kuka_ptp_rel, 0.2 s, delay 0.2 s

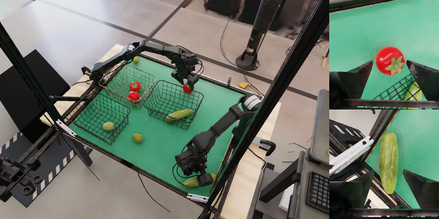R joints 57 98 56 -45 -20 17, -280 -353 46, -23 -24 -94, 71 62 -33, 68. L joints 25 146 129 -55 7 -47, 219 -61 52, 3 -35 -94, -33 -89 32, 79. Camera -688 -381 1093, 52 28 -81, 47 -88 0

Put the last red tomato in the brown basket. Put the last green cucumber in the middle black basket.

R: PTP_REL {A1 0.15, A2 0.39, A3 -0.20, A4 0.64, A5 0.03, A6 0.19}
R: GRIP(68.8)
L: PTP_REL {A1 -0.09, A2 0.43, A3 0.14, A4 0.26, A5 -0.03, A6 -0.08}
L: GRIP(79.8)
